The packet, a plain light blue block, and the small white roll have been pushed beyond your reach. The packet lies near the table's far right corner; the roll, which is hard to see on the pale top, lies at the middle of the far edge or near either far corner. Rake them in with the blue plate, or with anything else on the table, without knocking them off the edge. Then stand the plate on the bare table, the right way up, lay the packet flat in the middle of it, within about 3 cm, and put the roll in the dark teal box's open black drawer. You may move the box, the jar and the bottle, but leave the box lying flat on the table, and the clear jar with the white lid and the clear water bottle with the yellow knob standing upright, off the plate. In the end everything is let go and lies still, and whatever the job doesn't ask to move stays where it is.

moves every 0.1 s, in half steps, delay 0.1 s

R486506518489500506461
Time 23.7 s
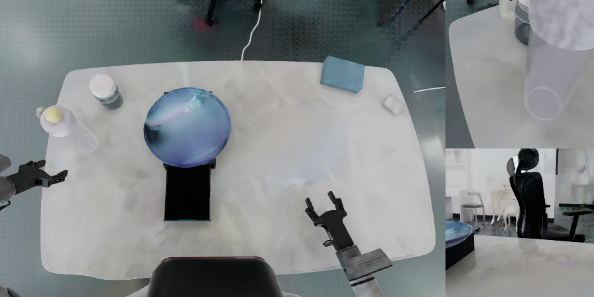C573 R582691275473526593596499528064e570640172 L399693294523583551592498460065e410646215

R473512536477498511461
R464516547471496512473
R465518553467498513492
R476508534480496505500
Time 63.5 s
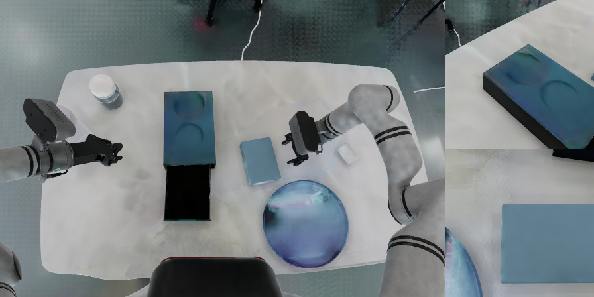C573 R564698309475597495479500598057e594614262 L454669304553577537569486429000e409640234

L688536533499534492500e560498568
L688544514500534498500e566492566
L682550499503536504500e569488563
L664558487505534509500e570486555
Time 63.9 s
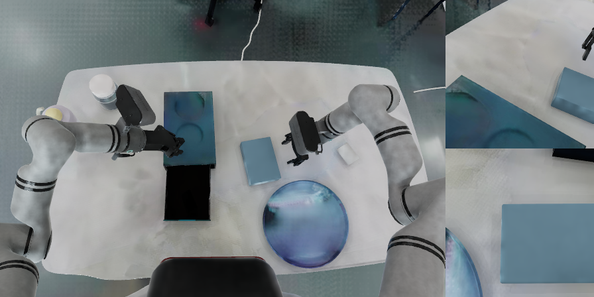C573 R564698309475597495479500598057e594614262 L491678309562575522550483415000e421639247

L644560478510532513500e569484547
L621558471512530514500e564484538
L595552473512526514500e557484531
L572544478512522514500e548484524
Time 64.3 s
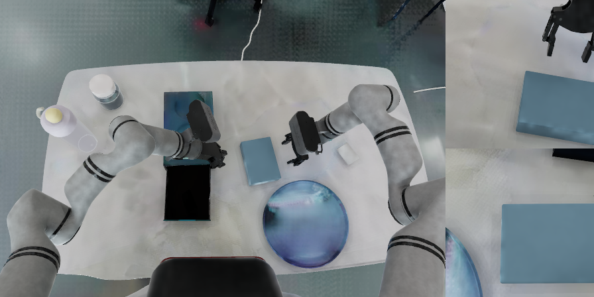C573 R564698309475597495479500598057e594614262 L518691304559580513532492406000e434636256

L550532485512518511500e537488517
L531518492507510505500e521494509
L512506496e508498503
hold
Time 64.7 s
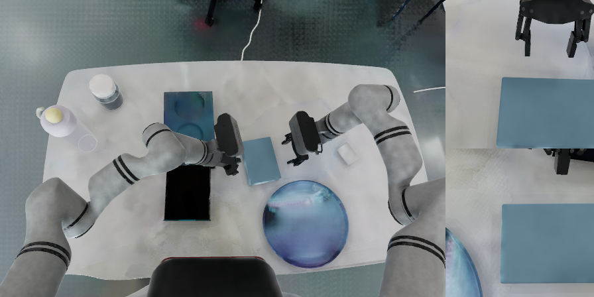C573 R564698309475597495479500598057e594614262 L527697302555583512523500403000e440634259

hold
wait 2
R498510500 L504512499
R496522499 L506524499
R491528495 L506530499
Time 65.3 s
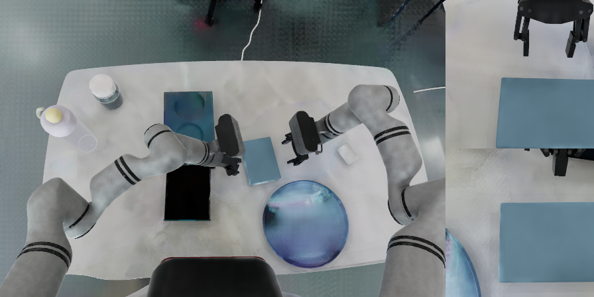C573 R564699310475597495479499598057e594615262 L527698302555583512522500403000e441634259

R489526495 L506528499e501494504
R491524495 L504526499500502500500e497490508
R494516497 L501512506
R494512497 L501510506
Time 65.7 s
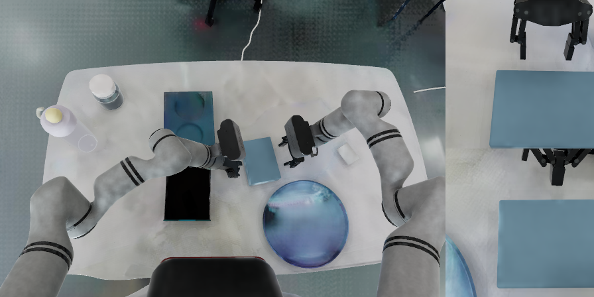C573 R563704309475597495479499598057e592617262 L528704301555583512521500402000e441634259

R492512497 L504514501
R490514497 L506518499
R491514495 L506516499e503490508
R494512497 L506514499e499488510
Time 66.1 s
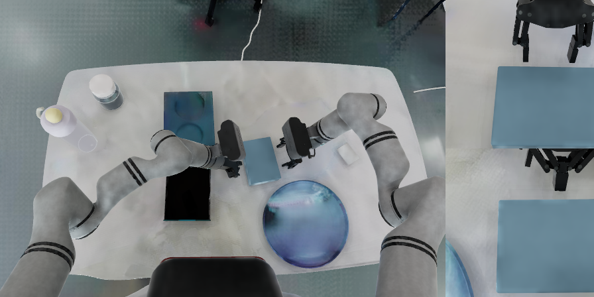C573 R562706309475597495479499598057e592618262 L529707301555583512521500402000e443634259

R494512497 L503510506
R494510497 L501506506
R492506497 L506504501
R490504497 L510502501
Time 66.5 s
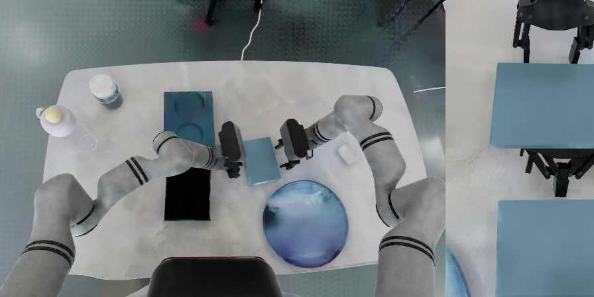C573 R561708309475597495479499598057e591619262 L530709302554583512522500402000e443633260

R487504496 L510502501e506486511
R487504496 L510502501e504484512
R490504497498502500500 L505502507
R492504497 L505502507
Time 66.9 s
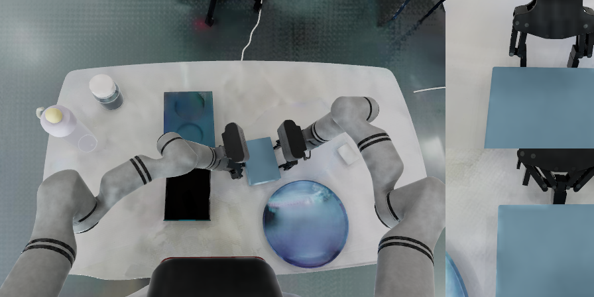C573 R559709308475597495480500598057e591619261 L532710302555583512521500402000e445631262

R490502497 L508500501
R488500498 L512498500
R488502498 L510498503
R485502496 L512498502e506486511
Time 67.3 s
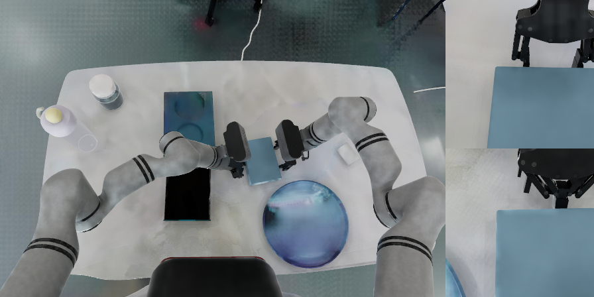C573 R559709308476597495481500598057e590620262 L532710302554583512522500402000e446631262

R483500496 L512496502e506484511
R479500495 L515494504
R479500495 L515492504
R481500495 L514492502
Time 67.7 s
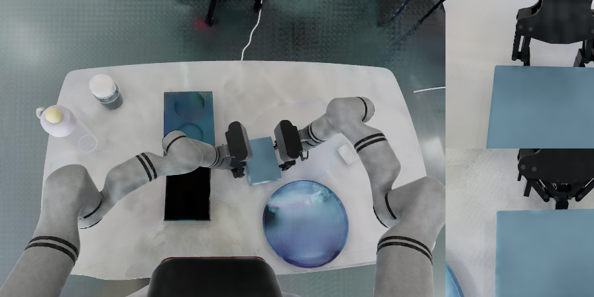C573 R559709308477597495481500598057e590620262 L533711303553584512521500402000e447629264

R481500495 L512492500
R481500495 L512492500
R481500495 L512492500
R481500495 L512492500
R481500495 L512492500
R481500495 L512492500
R481500495 L512492500
R481476495 L512468500
R483452494 L512446500
R492440485501500506500 L521432493503504495500
